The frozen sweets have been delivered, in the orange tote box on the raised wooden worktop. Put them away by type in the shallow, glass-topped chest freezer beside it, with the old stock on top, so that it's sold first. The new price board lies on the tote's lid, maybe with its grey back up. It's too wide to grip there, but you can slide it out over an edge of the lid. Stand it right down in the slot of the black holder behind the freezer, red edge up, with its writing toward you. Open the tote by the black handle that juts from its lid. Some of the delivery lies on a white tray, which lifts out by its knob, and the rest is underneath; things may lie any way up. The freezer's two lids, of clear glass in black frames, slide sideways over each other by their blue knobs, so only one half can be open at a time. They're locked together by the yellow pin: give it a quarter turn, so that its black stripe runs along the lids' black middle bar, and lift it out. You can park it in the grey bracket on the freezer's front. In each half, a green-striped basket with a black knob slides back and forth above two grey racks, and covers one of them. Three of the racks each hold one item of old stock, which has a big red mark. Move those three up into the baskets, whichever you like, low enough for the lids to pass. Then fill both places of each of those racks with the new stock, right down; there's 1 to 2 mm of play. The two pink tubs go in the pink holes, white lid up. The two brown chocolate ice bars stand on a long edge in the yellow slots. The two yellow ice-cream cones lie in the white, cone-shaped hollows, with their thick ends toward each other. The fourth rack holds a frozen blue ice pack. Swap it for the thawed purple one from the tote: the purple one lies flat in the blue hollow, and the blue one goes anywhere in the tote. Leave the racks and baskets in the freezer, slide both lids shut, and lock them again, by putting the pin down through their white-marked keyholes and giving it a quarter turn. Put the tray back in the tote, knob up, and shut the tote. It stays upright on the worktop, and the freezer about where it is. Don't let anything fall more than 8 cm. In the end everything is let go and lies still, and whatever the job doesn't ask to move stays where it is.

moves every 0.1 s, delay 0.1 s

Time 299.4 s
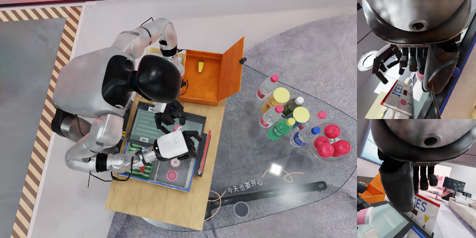C574 R515778304555583509572448545050e418753287 L499798325540577451573505568052e489743401

L502495498498500499505
L501495498498500499505
L500496498499501499505
L500497498
L500498499
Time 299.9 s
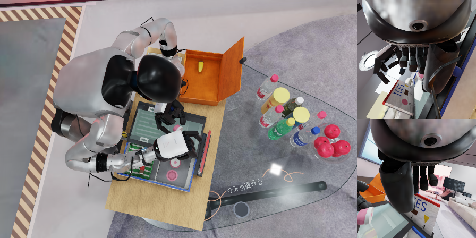C574 R515778304555583509572448545050e418753287 L499797325541576450573505568052e489743401

hold
hold
hold
hold
R496504507503497507500 L500488500
R492507514506495514500 L500476500
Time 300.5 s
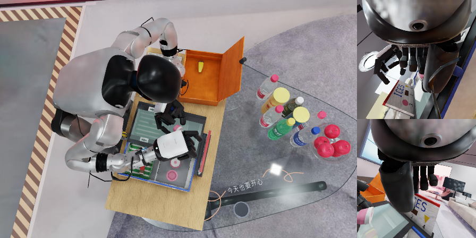C574 R515779304553585509573449546050e418753286 L499796325541576450574505567052e489741402

R493504513506495511500 L502467501499498500500
R496500508504498504500 L503465502498497499500
R499500502 L515475512499493497500
L525483517498490494500
L533488520497487493500
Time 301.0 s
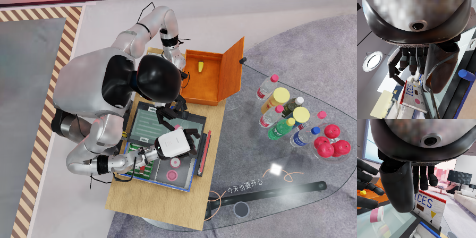C574 R513780307544588515576454546050e420753284 L503785329546575453570502572052e490732407

L536490523497486492500
L537490525498486491500
L537490525498486491500e500496502
L538489525498486491500e500497501
L536492527498486492500
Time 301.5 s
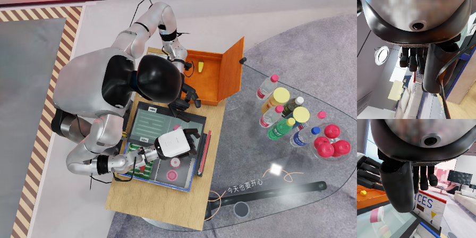C574 R513780307544588515576454546051e420753284 L518781338563567461555498584052e488730409

L535494529499486492500
L537492528499486491500
L538490527498486491500
L535491525498487491500
L527492519499490493500
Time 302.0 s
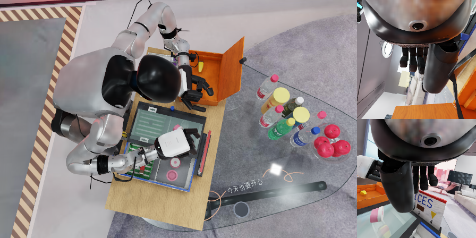C574 R513780307544588515576454546051e420753284 L531779348576559472537495593052e487731410

L522493517500492494500
L520494516500492495500
L521495516500492495500
L518495513499493496500
L515495512500494496500
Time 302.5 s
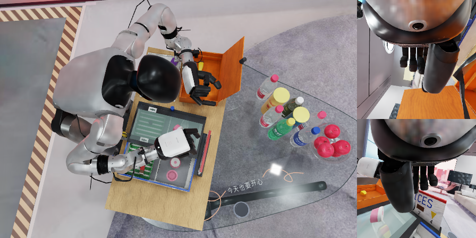C574 R513780307544588515576454546051e420753284 L538777353581555479529494596052e487732409

L513495511500495496500
L512496510500496496500
L513497511500495497500
L512496510500495497500
L511496509500496497500
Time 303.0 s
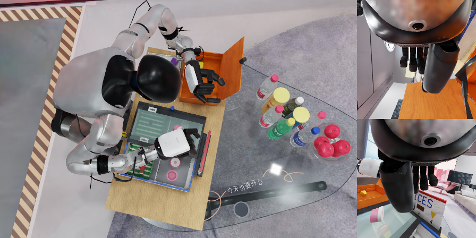C574 R513780307544588515576454546051e420753284 L542777356583552483524494597053e487733409

L509497507500497497500
L507498506500497498500
L505498505
L505497505
L505497505
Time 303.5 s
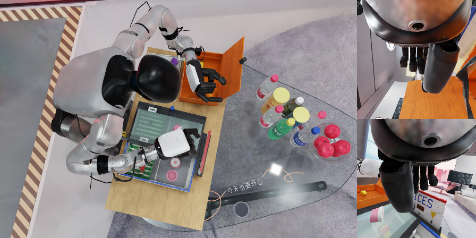C574 R513780307544588515576454546051e420753284 L543776356584552484523494597053e487734409

L505498505
L504498505
L503498503
hold
hold
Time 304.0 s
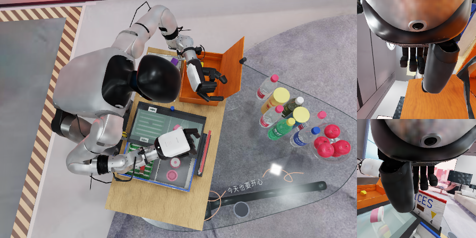C574 R513780307544588515576454546051e420753283 L544776357585551485521494598053e487734409

hold
hold
R495503507503497507500
R491506513506495514500
R489508518509494519496
R489507518510494520500
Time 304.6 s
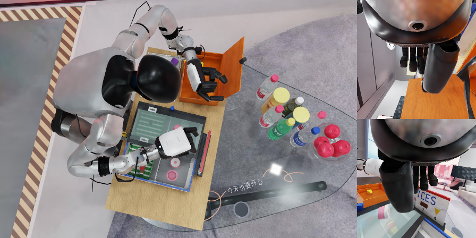C574 R511782311531592521579462548051e423753280 L544776357585551485521494598053e487734409

R489509518510495521500
R488510518510495521500
R488512516510496522500
R488513514509496523500
R489514513509496523500
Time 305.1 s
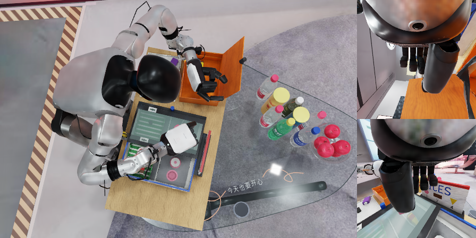C574 R506786318501594535584480551051e432754275 L544776357585551485521494598053e487734409

R489514512509496523500
R489515512509497523500
R489516512508497523500
R492511507505498515500
R496506501502500507500
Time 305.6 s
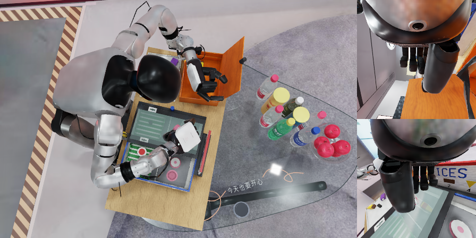C574 R502792325470584545584500555051e441756272 L544776357585551485521494598053e487734409

R499509498
R503514497500500501500
R504518497
R503520496
R504512497
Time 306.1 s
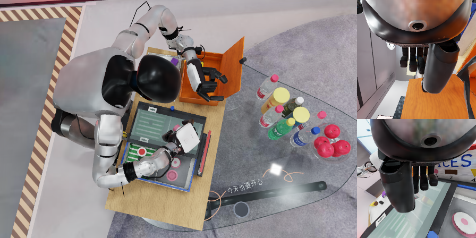C574 R501798325467583546583502555051e442757273 L544776357585551485521494598053e487733409

R504505497
R504500497499500499460
R505499497499500498460
R505499497499500498473
R505498497499500499473
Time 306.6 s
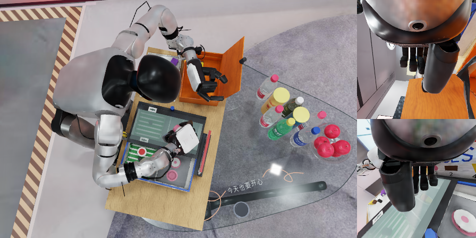C574 R501800325467583545583502556033e442757273 L544776357585551485521494598053e487733409

R504499498500500499473
R503490498498499496490
R502481498496497493490
R503480498493494488490
R503486497491493484490
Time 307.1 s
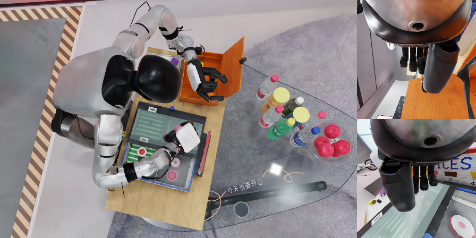C574 R502795324472587541581498559033e441756272 L544776357585551485521494598053e487733409

R504493497490492482490
R505494498489491481490
R505494498489491481490
R504495497489491481490
R504496497489491481490
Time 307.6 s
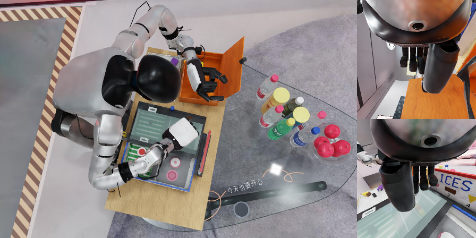C574 R503793323493597525571488569033e438754271 L544776357585551485521494598053e487733409

R504497497489490481490
R504497498489490481490
R504497498490490481490
R504498498490490482490
R503498498490489482490
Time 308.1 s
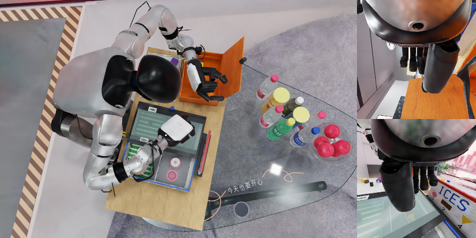C574 R505792321518598510556482581033e434753271 L544776357585551485521494598053e487733409

R503498499490489482490
R502499499490489483490
R503500499490489483490
R502500499490489483490
R502502499490489483490
